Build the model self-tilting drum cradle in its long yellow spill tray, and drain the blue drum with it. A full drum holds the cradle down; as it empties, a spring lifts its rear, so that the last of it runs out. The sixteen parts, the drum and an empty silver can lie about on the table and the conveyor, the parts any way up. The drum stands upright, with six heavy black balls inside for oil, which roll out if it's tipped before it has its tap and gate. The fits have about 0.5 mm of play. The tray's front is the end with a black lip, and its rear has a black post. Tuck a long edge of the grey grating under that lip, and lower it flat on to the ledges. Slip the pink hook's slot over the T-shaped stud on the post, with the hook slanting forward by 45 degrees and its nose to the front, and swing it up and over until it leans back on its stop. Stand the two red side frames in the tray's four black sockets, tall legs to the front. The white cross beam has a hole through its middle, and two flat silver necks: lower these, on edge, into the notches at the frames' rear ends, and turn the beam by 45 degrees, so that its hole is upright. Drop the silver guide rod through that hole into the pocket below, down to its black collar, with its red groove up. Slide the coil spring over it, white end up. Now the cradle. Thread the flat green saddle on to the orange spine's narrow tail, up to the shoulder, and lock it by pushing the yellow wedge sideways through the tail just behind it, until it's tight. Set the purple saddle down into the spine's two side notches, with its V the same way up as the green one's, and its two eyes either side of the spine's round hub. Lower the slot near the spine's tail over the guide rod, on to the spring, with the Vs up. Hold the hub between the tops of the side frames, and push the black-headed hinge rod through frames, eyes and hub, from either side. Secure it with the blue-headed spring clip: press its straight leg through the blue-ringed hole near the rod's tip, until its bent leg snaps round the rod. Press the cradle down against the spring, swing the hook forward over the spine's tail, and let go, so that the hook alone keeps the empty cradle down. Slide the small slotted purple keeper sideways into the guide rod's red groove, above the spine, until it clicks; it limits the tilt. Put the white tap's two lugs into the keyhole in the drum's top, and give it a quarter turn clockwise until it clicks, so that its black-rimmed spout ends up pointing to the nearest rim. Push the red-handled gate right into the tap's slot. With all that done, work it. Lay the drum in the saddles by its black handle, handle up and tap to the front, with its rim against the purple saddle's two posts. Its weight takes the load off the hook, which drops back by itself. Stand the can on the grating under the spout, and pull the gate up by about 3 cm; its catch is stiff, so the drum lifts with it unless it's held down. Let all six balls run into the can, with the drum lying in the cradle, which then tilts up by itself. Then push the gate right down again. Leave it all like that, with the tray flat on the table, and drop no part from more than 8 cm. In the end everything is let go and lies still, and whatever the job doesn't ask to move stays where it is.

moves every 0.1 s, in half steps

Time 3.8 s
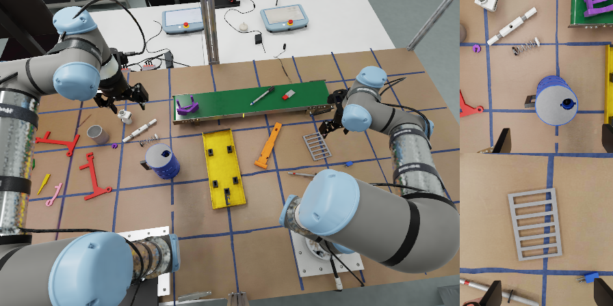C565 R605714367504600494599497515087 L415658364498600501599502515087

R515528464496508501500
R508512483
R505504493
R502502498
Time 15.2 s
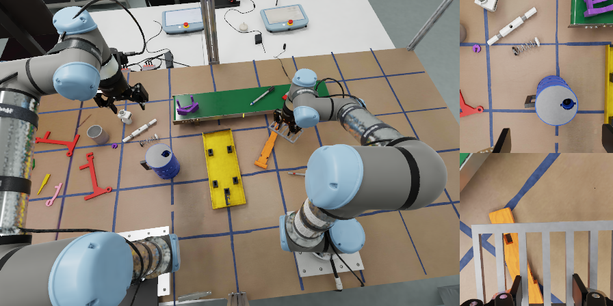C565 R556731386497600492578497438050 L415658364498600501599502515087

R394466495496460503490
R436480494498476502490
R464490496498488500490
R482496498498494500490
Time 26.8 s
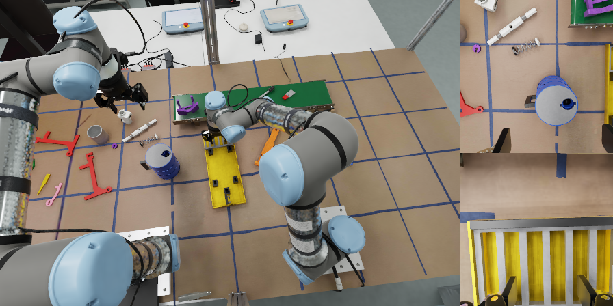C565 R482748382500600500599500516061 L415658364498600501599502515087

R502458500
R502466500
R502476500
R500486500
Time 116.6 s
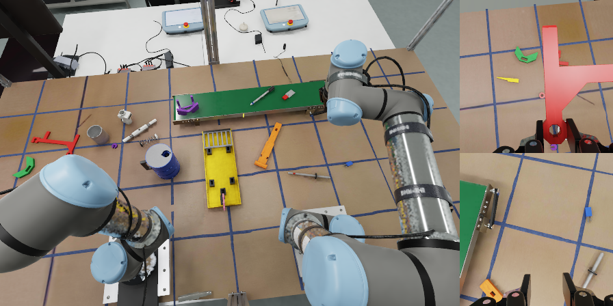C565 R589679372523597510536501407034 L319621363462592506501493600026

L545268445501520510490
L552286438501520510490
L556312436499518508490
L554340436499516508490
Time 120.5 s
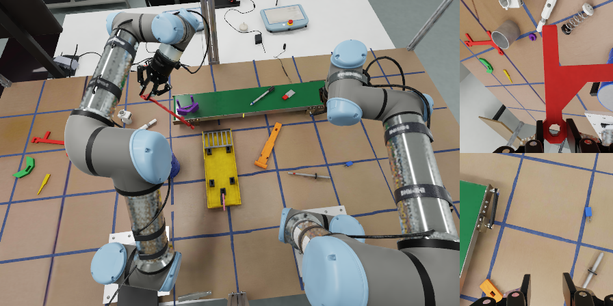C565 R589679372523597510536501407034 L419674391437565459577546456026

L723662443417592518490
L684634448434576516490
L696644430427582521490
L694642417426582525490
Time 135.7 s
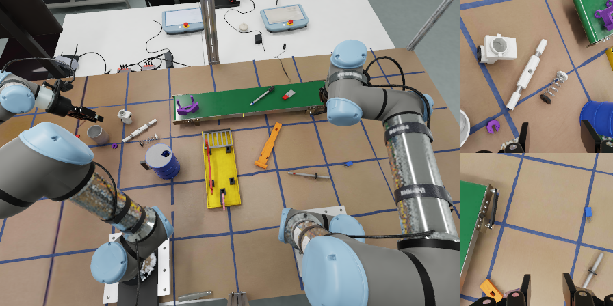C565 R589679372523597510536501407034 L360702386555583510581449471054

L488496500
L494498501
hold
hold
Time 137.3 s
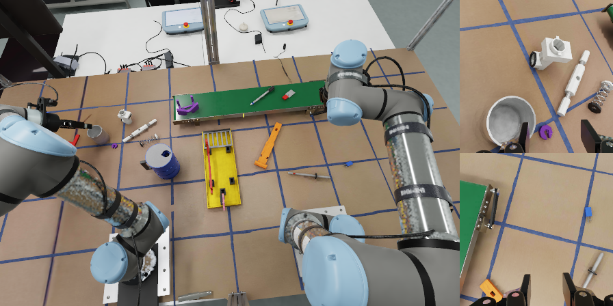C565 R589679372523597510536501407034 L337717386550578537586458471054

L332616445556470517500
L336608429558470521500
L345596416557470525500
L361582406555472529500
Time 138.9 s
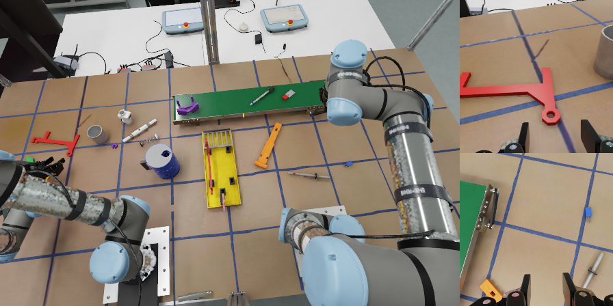C565 R589679372523597510536501407034 L298739359512553584599501486054

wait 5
L503508510
L503514521
L504518529
L504520533
L502520532
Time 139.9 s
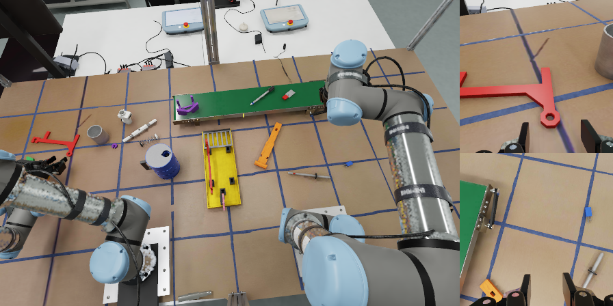C565 R589679372523597510536501407034 L299741362512553584599501486054

L502520531
L502518529
L503516527
L501514524
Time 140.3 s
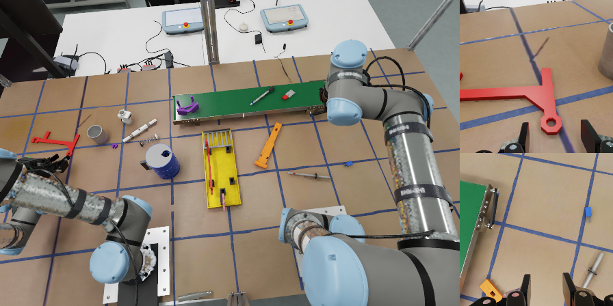C565 R589679372523597510536501407034 L299744365512553584599501486054

L501512522
L500510520
L500510516
L500510514
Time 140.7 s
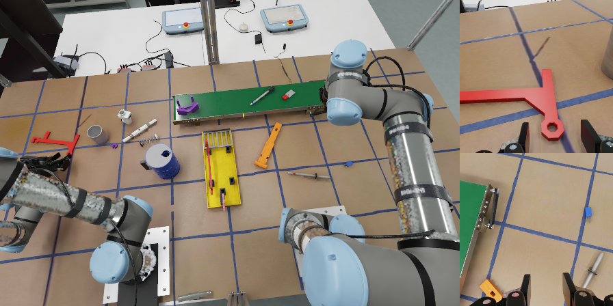C565 R589679372523597510536501407034 L299745367512553584599501486054

L500510514
L500510512
L500508512
L501508510
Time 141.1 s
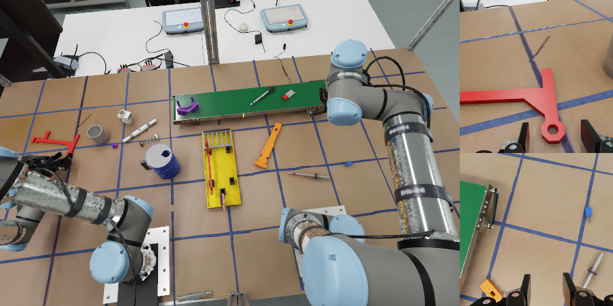C565 R589679372523597510536501407034 L300746369512553584599501486054

L501506510
L499506508
L499506508
L499506508
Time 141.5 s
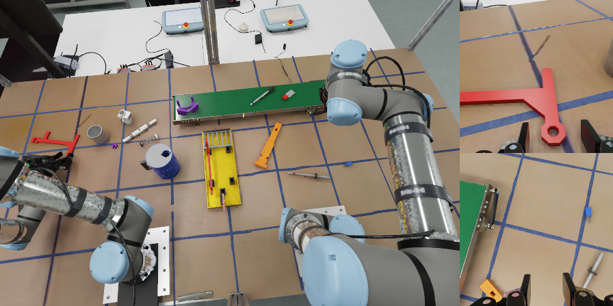C565 R589679372523597510536501407034 L300747370512553584599501486054

L499504508
L499504508
L499504508
L499504508
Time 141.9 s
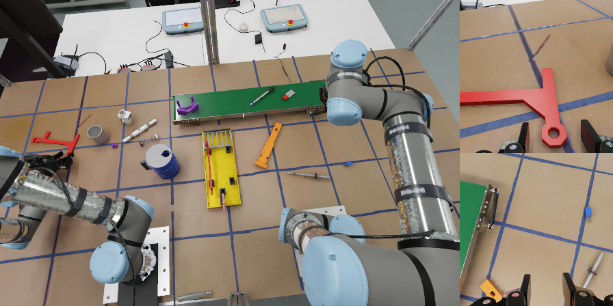C565 R589679372523597510536501407034 L300748370512553584599501486054

L499506508
L501506508
L501506506
L499504506
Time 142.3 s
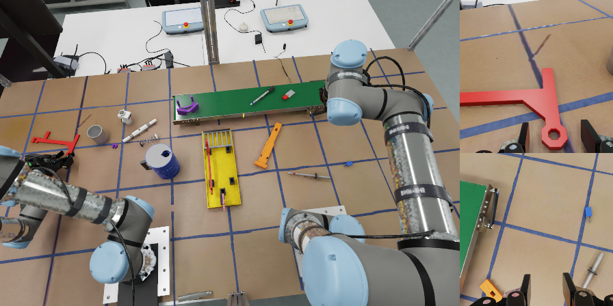C565 R589679372523597510536501407034 L300749371512553584599501486054

L500502504
hold
hold
hold
L500500502500500500460
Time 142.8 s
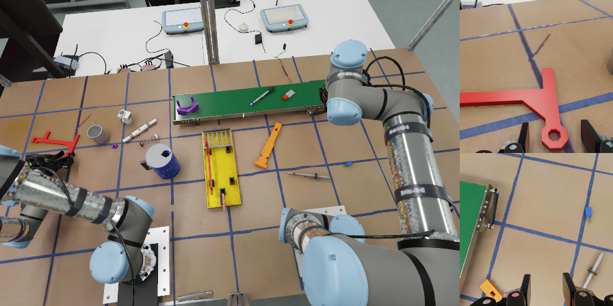C565 R589679372523597510536501407034 L300749371512553584599501486054

L500500502500500500460
L500500500500500500460
hold
L500500500500500500460
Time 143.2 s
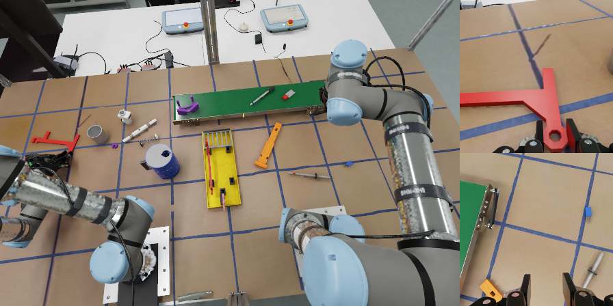C565 R589679372523597510536501407034 L300749372512553584599501486026

L500500500500500500473
L500500500500500500474
L500500500500500500474
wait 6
L500488500
L500476498
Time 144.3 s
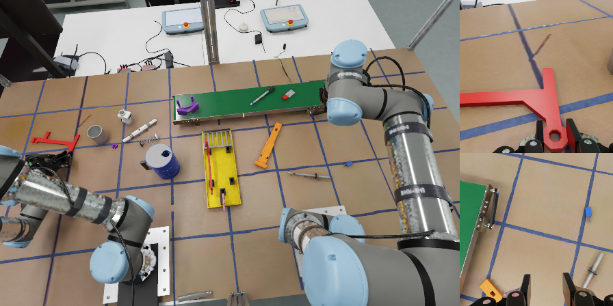C565 R589679372523597510536501407034 L300749372512553584599501486026

L500464498
L500454498
L500450498
L500458498
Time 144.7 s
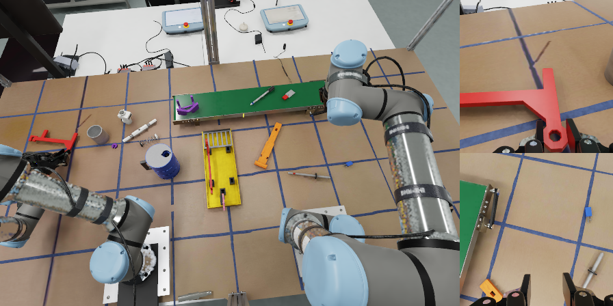C565 R589679372523597510536501407034 L300744372512553584599501486026

L500470498
L500480498
L500490498
L500494498
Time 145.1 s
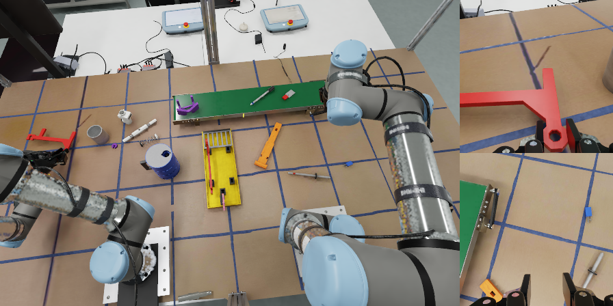C565 R589679372523597510536501407034 L300741372512553584599501486026

L500496498
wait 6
L503494506500502502490
L510478519499510508490
L521452541500522518490
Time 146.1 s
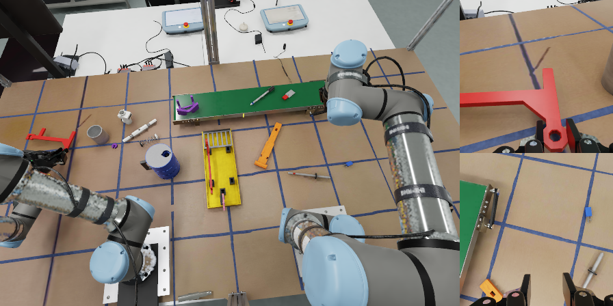C565 R589679372523597510536501407034 L300740372512553584599502485026

L538418567500536530490
L559382590501550542490
L583348607503562553490
L612318619505572559490
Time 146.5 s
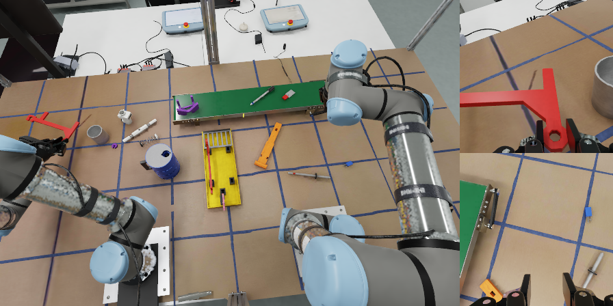C565 R589679372523597510536501407034 L307728381519555581593517467026

L640292620508580565490
L616334591508564551490
L635322583510568552490
L652316571512570552490
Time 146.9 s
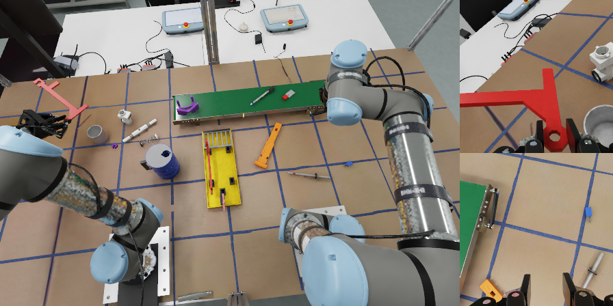C565 R589679372523597510536501407034 L322706394529558576573538443026

L673302564513574556490
L643342546511558544490
L647344534511556542490
L642358522511552538490
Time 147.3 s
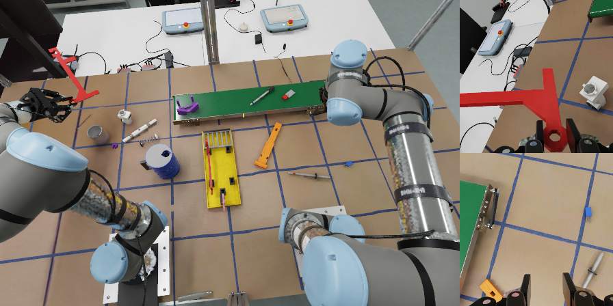C565 R589679372523597510536501407034 L338687400536561570549552430026

L633370515510548533490
L610394508509538527490
L574428503506526519490
L544456501505516511490
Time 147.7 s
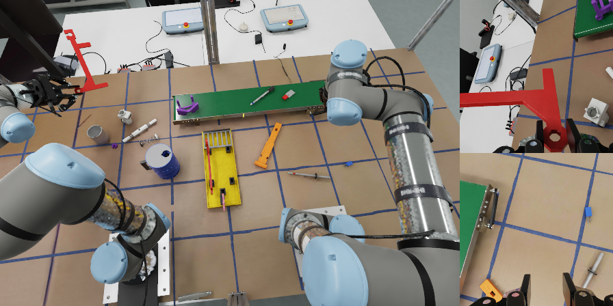C565 R589679372523597510536501407034 L353672401541563566527560425026

L524478501503508506490
L512488501
L506494503
L504496502
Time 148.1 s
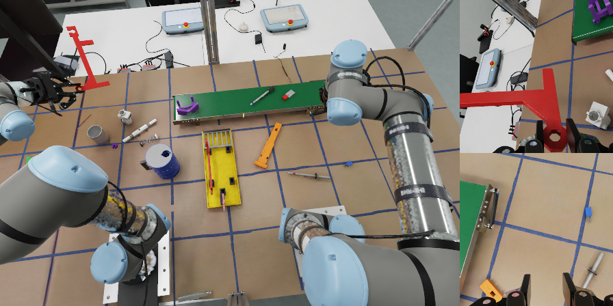C565 R589679372523597510536501407034 L355670401541564565524561425026

hold
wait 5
L502502500
L510506503500506504490
L525512507503512508490
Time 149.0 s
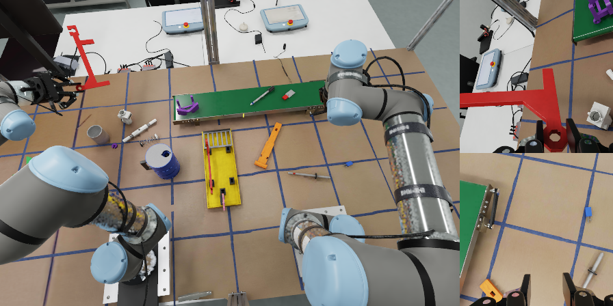C565 R589679372523597510536501407034 L356669402541564565524562425026

L545518512504522513490
L565524516508532519490
L586532519511540526490
L606540521514550530490
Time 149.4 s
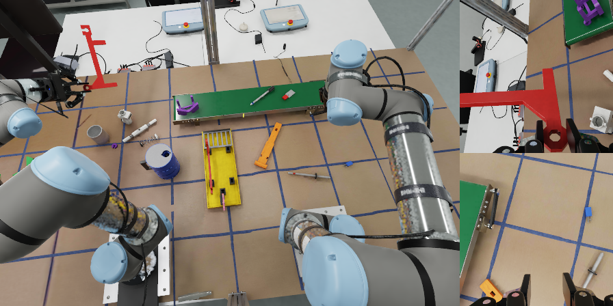C565 R589679372523597510536501407034 L363672404544565562509565425026

L624544524518558536490
L640550522521566539490
L657554520523574543490
L671558515527582546490
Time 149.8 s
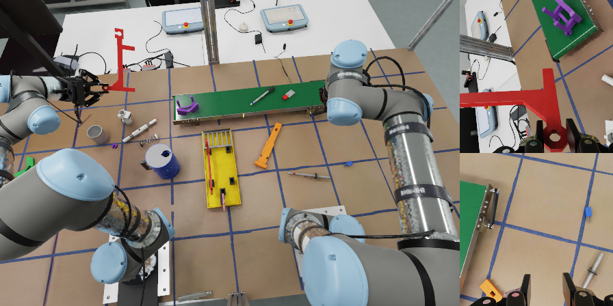C565 R589679372523597510536501407034 L379677407548568555479571432026

L684562511530588548490
L695566504534592549490
L702568495536598549490
L709570486540602549490
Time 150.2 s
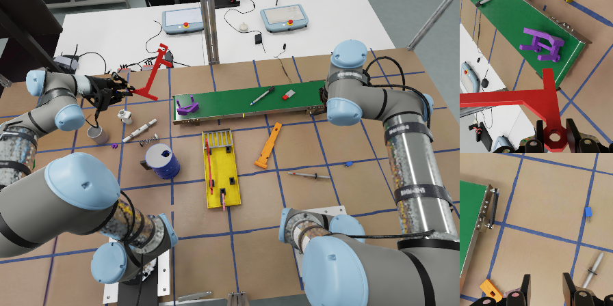C565 R589679372523597510536501407034 L399683408553571547447571453026

L715570476542604548490
L716570466544608548490
L717570457545610546490
L714570446547610542490
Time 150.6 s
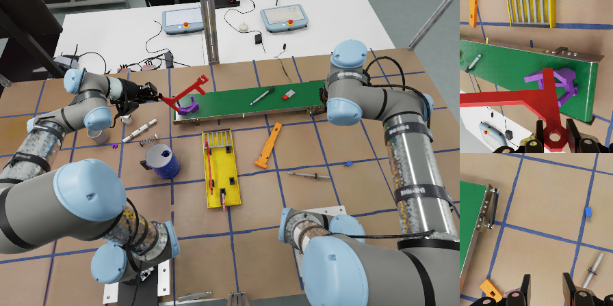C565 R589679372523597510536501407034 L424691405556575536421561495026

L712570436547612540490
L704568429548610536490
L697566420548610534490
L688564415546606532490
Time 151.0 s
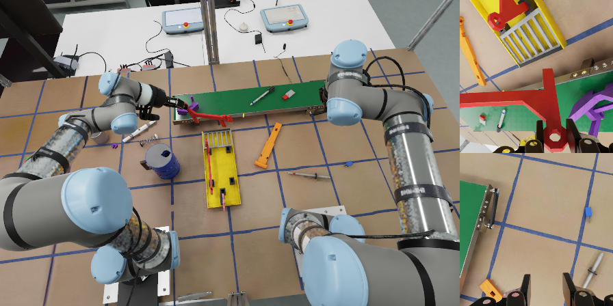C565 R589679372523597510536501407034 L450699398557578525421544543026

L676560411545604530490
L665558408543598526490
L653554408541594523490
L638550408538588519490
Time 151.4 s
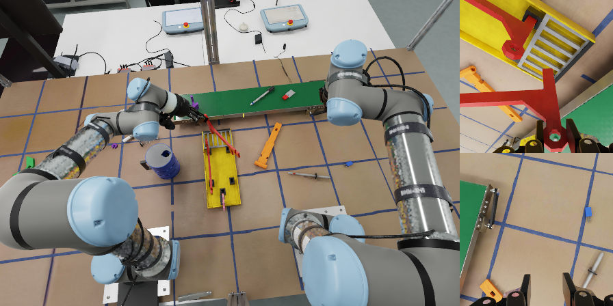C565 R589679372523597510536501407034 L473706387556582515447521582026

L624546413534580516490
L607542419531572514490
L592538427527564511490
L574532437523554509490
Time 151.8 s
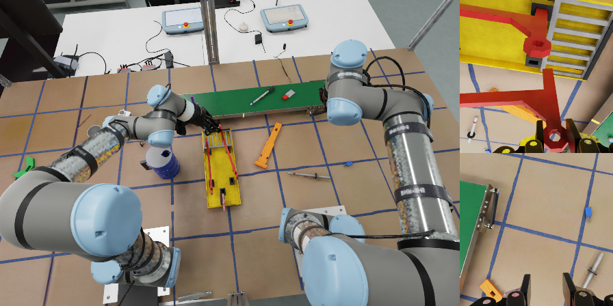C565 R589679372523597510536501407034 L486711377554584509474506596026

L559526449517542508490
L541520461513530506490
L525514475508520503490
L514510484504512502490
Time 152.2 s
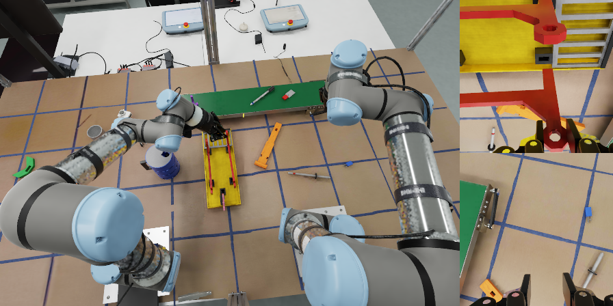C565 R589679372523597510536501407034 L492713372553585507487500599026

L507506491502506500490
L503504494
L502504496
L500504496
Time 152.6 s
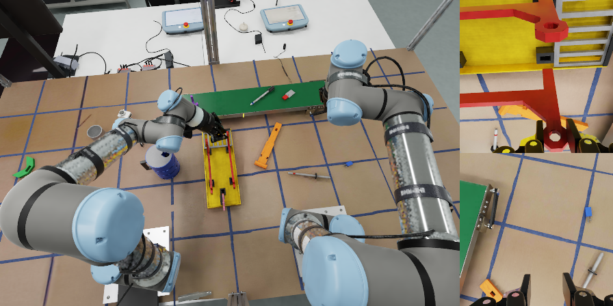C565 R589679372523597510536501407034 L493714372553585506490499599026

L500504496
L500502498
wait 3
L500504500
L500508500
L498510500
L498512500
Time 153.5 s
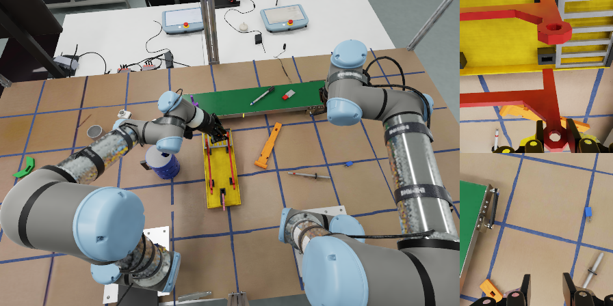C565 R589679372523597510536501407034 L493715371553584506490499600026

L498512502
L498512502
L498512502500500502490
L498510502
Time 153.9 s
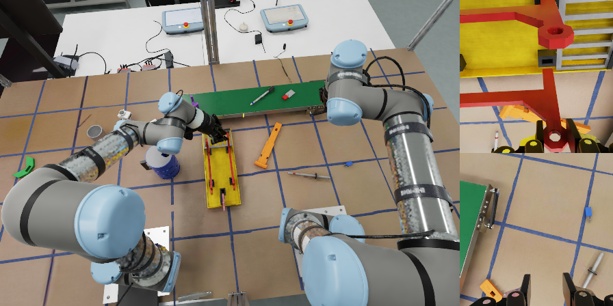C565 R589679372523597510536501407034 L493716371553585506490499600026

L498510502
L498508502
L498508500
L498508500
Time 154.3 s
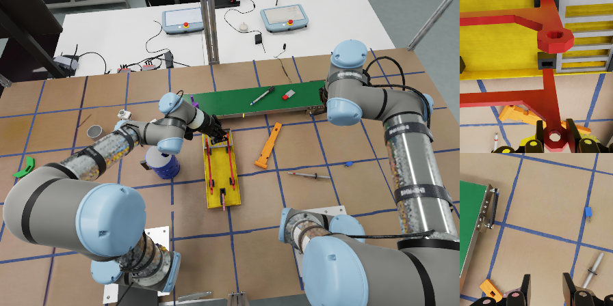C565 R589679372523597510536501407034 L493717371553585506490499600026

L498508500
L498508500
L498508502
L498508502
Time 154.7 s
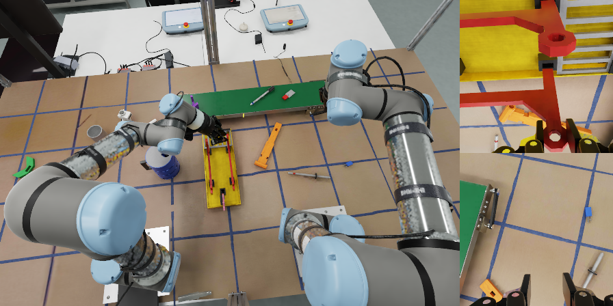C565 R589679372523597510536501407034 L493718371553585506490499600026

L498508502
L498508502
L498506502
L498504502
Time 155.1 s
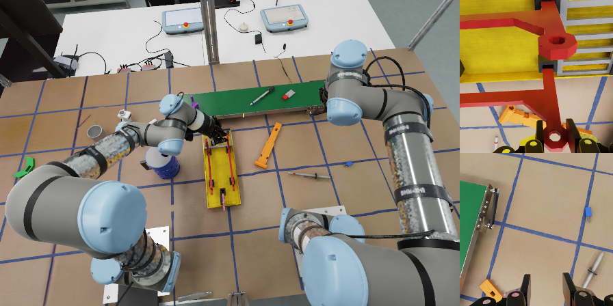C565 R589679372523597510536501407034 L492719371553585506490499600026

hold
hold
hold
hold
L498500500
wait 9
L500502500
L500506500
L500510500
L500512500
L500512500
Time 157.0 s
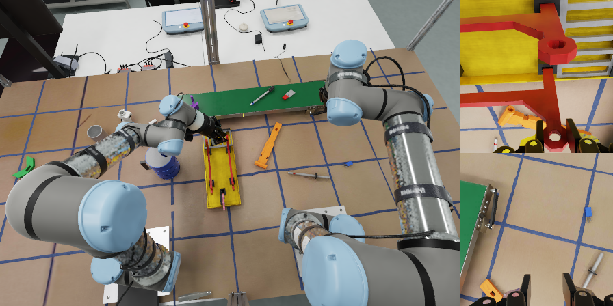C565 R589679372523597510536501407034 L492720371552585506490499600026

L500512500
L500512500
L500512500
L500510500
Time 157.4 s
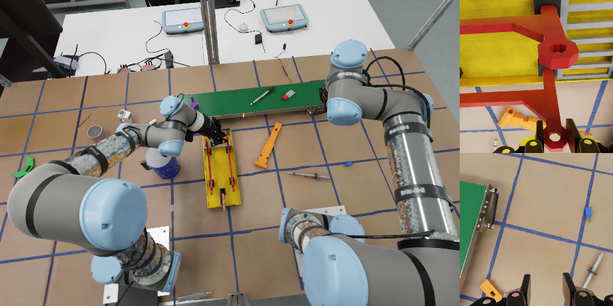C565 R589679372523597510536501407034 L492721371552585506490499600026

L500510500
L500510500
L500510500
L500510500
